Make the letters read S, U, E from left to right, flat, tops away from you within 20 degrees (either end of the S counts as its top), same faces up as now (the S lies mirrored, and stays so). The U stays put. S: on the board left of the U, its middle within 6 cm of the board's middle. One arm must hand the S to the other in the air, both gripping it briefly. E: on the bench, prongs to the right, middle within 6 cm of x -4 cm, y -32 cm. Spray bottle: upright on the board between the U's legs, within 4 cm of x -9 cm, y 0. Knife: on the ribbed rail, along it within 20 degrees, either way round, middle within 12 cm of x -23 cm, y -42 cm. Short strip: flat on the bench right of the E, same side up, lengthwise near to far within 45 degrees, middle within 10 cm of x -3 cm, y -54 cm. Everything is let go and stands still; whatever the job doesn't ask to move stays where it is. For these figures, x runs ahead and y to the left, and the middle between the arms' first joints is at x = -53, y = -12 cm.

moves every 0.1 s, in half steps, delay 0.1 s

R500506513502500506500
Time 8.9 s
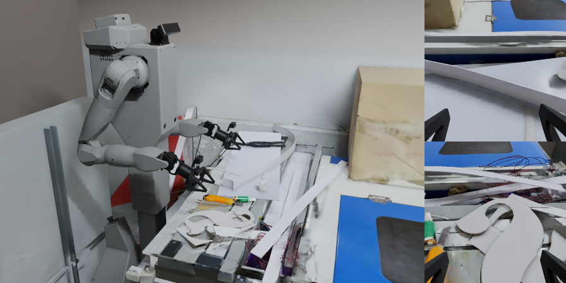C520 R494691620585540466463500407089e349675684 L539688737587536467465498406089e388675788

R504510524503502509500 L499502496
R507518549508504516491 L499504496
R511522564510504522491 L499502498
R511516553509504518495e516506509
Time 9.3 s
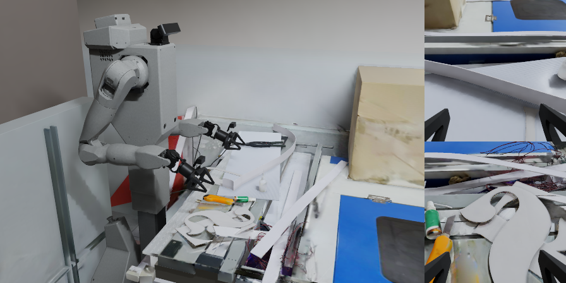C520 R494695627580550467462500408083e350675686 L539688737587536467465498406089e388675788

R512514549508504516492e518508504
R508518552508502521492
R508520552508504523495
R513514553511504517493
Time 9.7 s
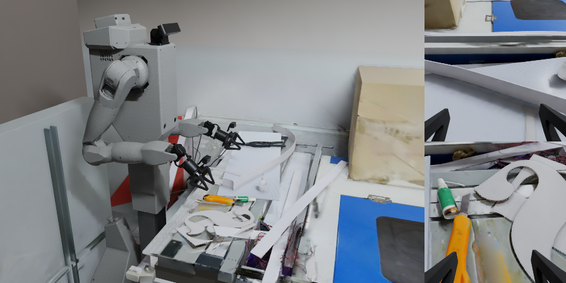C520 R495700638571563469460500408071e354676689 L539688737587536467465498406089e388675788

R513510542509504512493e525508510
R508508529503504509500e516508492
R508508521502500510500
R504510516503500508500
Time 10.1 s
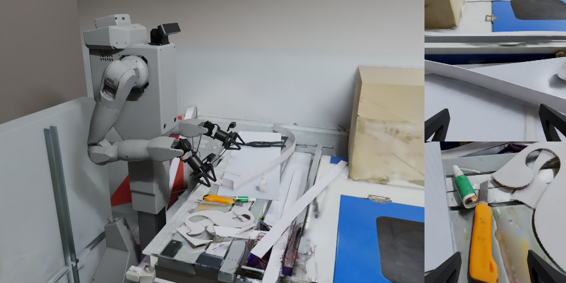C520 R497701647564571471458501409064e359677693 L539688737587536467465498406089e388675788

R505506515504502505500
R504504511e501508468
R506504511501500504500e496512436
R504504505498498505500
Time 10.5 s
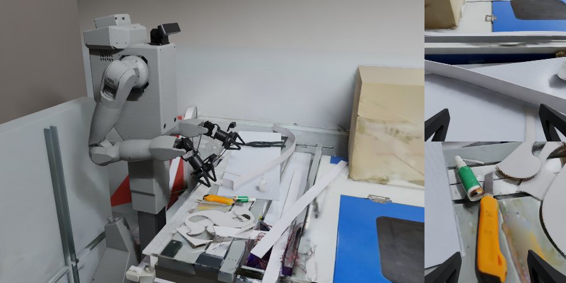C520 R497702651561574473457503410064e360678691 L539688737587536467465498406089e388675788

R504504501498500505500
R504504505499500504500
R506502511e504506471
R505500502
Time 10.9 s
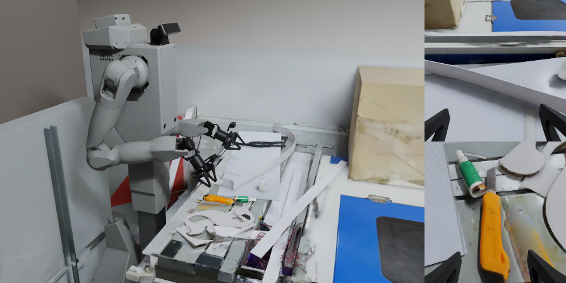C520 R497703652559576473457502410064e360679681 L539688737587536467465498406089e388675788

R502500493
R501500496
hold
R501500496
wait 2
R507508495
R512516493
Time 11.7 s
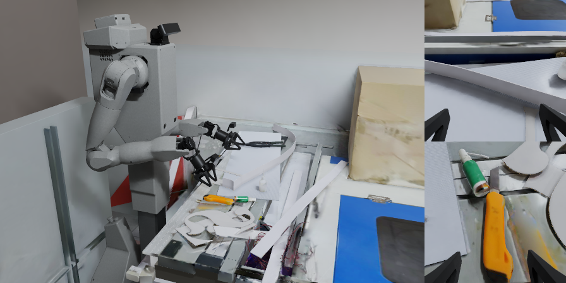C520 R498703652559576473458501409064e360680679 L539688737587536467465498406089e388675788

R524534485
R533544479
R538550475e533512450
R540548477e533512445
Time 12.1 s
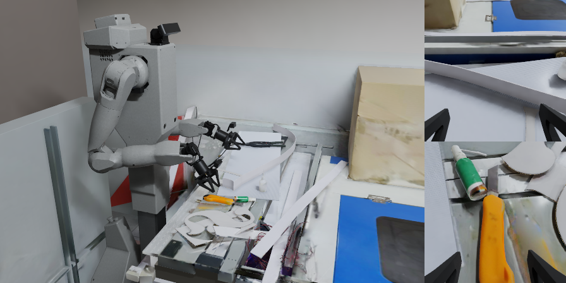C520 R502711650558577474457501410064e364681676 L539688737587536467465498406089e388675788

R535540474
R531534485
R522524496
R515516499e511502472
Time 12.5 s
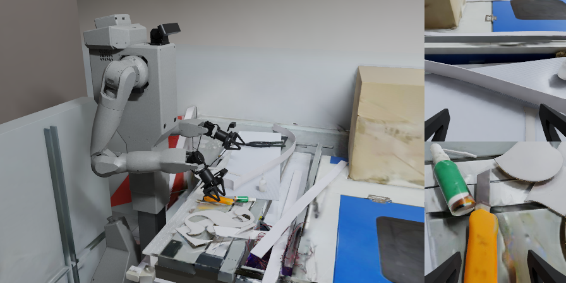C520 R508719644558577472457500410064e369683668 L539688737587536467465498406089e388675788

R510506503e506500470
R506502500
R501500496500502500460
R500500500500502500460
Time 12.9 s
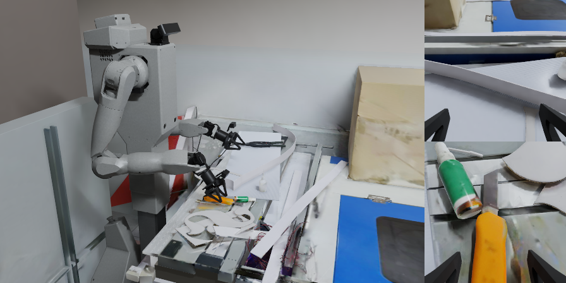C520 R510720646559577473458501409057e370683665 L539688737587536467465498406089e388675788

R501500502500500500460
R501502502500500500466
R500500500500500500467
R501500502500500500467
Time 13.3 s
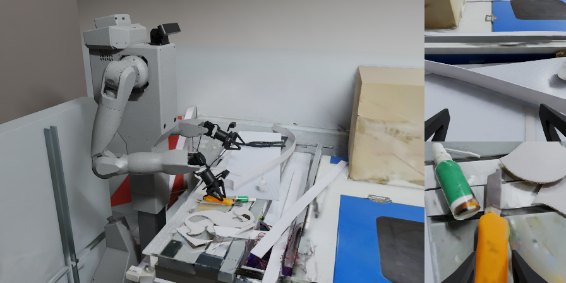C520 R510720645558577473457501410034e370683665 L539688737587536467465498406089e388675788

R501492502
R500482500
R500464500e501500491
R501450502e504500492
R504450501
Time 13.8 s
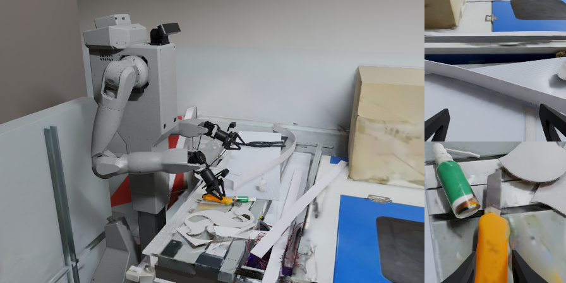C520 R509718645557577473457500410034e370683665 L539688737587536467465498406089e388675788

R504460499
R501482502
R502492499
hold
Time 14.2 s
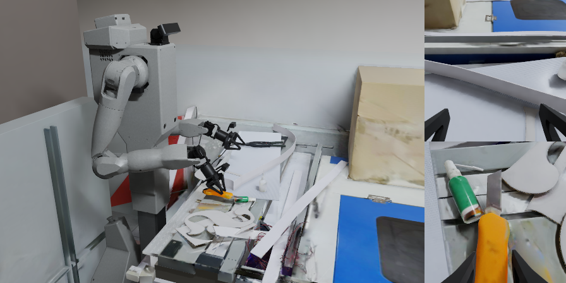C520 R510712645558577473457500410034e371683664 L539688737587536467465498406089e388675788

hold
R495498498500494500490
R490498495500488500490
R476498492500476500490
R465502485498468501490
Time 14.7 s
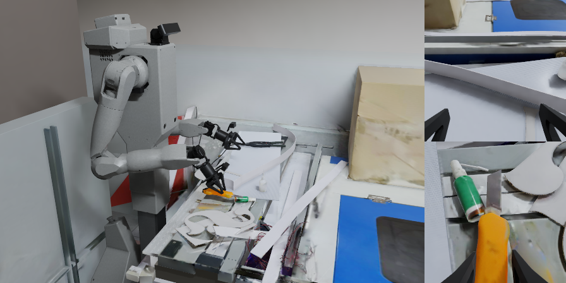C520 R509711646560577477463502407034e369682660 L539688737587536467465498406089e388675788

R453506483498462501490e443448331
R448506481496458501490e444430307
R446504488498450501490e449408291
R440502481497442499490e452386275
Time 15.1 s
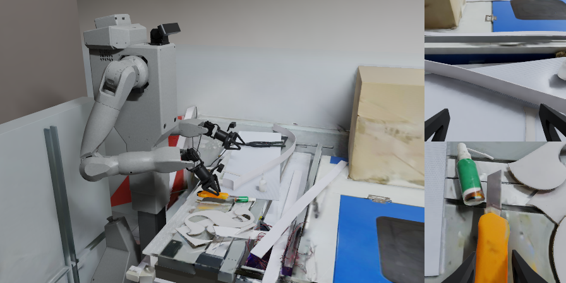C520 R504712644563577488479502402034e362677641 L539688737587536467465498406089e388675788

R432502476497436499490e457364265
R426502472498430501490e463344260
R418502473498424501490e472326261
R411502471496418501490e479312267
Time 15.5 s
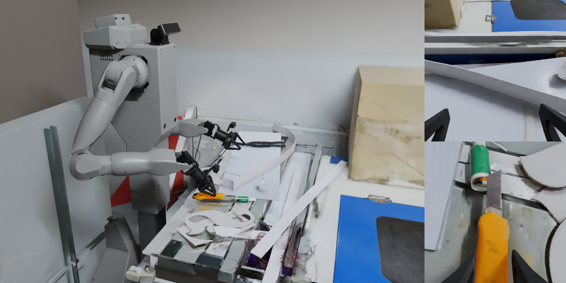C520 R499713643565576499497502400034e358668622 L539688737587536467465498406089e388675788

R403502467497414503490e484302276
R398502465497408503490e491296288
R393502463495406504490e496294303
R387504460495402504490e502298320
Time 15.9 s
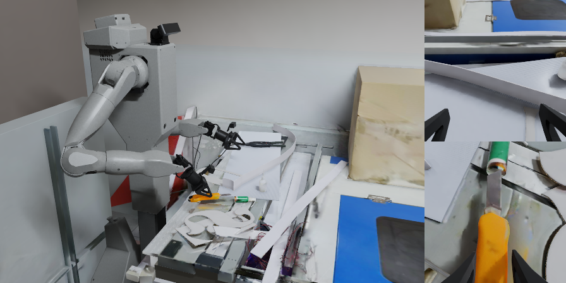C520 R494713642564575514519502402034e356655604 L539688737587536467465498406089e388675788

R384506457495400504490e507304340
R381506454495400504490e510314358
R380506452493402505490e512330381
R381506450493404505490e512350400
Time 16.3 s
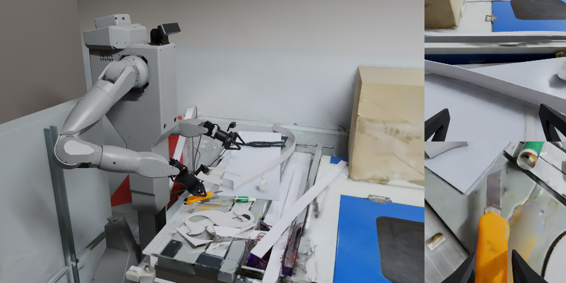C520 R485712642558574534549502413034e356639589 L539688737587536467465498406089e388675788

R389506451493410505490e514372421
R400504454493418505490e515398441
R420514455492436503490e510436464
R452522462494462500490
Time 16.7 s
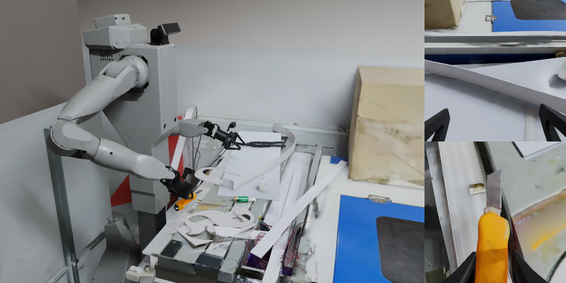C520 R468714637534576556585502447034e358623579 L539688737587536467465498406089e388675788

R476540486499482498490
R478548499502490499490
R482548504
R486532503
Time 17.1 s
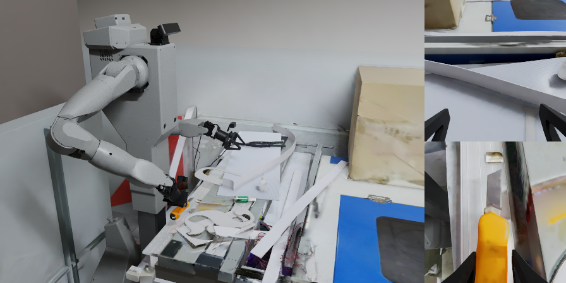C520 R462722632527577558591500459034e358622578 L539688737587536467465498406089e388675788

R494526500
R496524499
R497522503
R498518505
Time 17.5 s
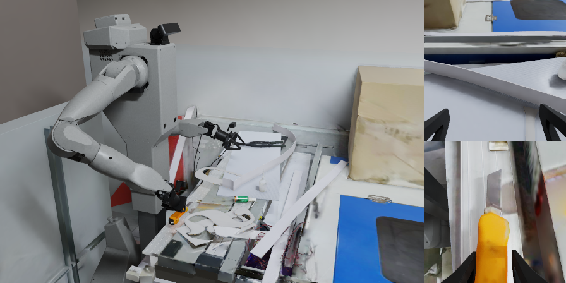C520 R461727631526577558591500459034e358625579 L539688737587536467465498406089e388675788

R497516503
R499514503
R499514503
R499514504
